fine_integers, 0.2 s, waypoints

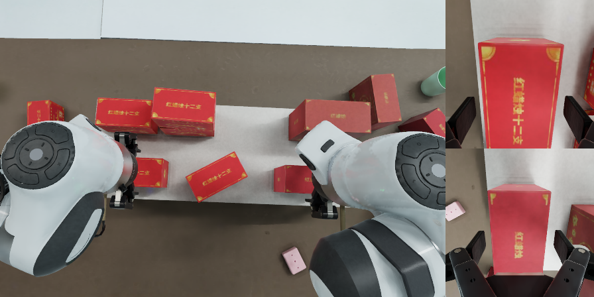R 491 -186 282, 0 1 -100, 100 -2 0, 82. L 504 186 244, 0 -1 -100, 100 -1 0, 88. Camera 473 13 876, 14 -3 -99, 1 -100 3
49096,-18598,28242,-22408,-21962,-82,8218,50435,18608,24429,22307,22033,-72,8800

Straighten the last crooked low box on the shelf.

49016,-18361,30543,-22402,-21981,-83,8800,50244,19127,26669,22400,22011,30,8800
